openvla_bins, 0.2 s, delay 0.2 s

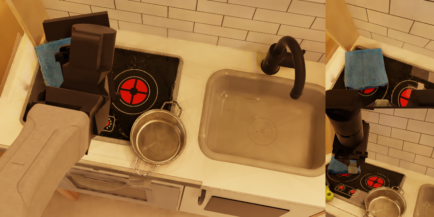R -121 -37 776, -15 -35 92, 98 -17 9, 20. Camera 780, 0 -35 -94

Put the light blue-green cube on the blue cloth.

115 117 137 127 132 137 0
